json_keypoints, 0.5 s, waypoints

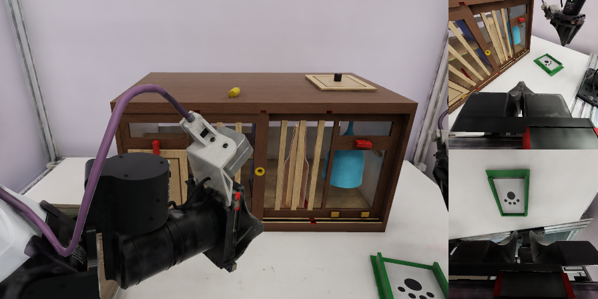R 205 -336 137, 2 1 -100, -22 -97 -1, 30. L 200 -29 164, 66 -75 -9, -75 -66 -1, 0. Camera -145 6 425, 92 2 -40, 2 -100 0
{"right": {"points": [203.0, -337.1, 256.9, 210.9, -312.1, 137.2, 199.8, -360.4, 136.7]}, "left": {"points": [120.9, 60.9, 174.9, 192.6, -35.2, 164.3, 207.6, -22.0, 164.6]}}

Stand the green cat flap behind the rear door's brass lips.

{"right": {"points": [218.4, -346.1, 200.7, 227.0, -322.5, 80.9, 215.5, -370.1, 80.7]}, "left": {"points": [120.9, 61.0, 174.8, 192.6, -35.2, 164.2, 207.6, -21.9, 164.4]}}
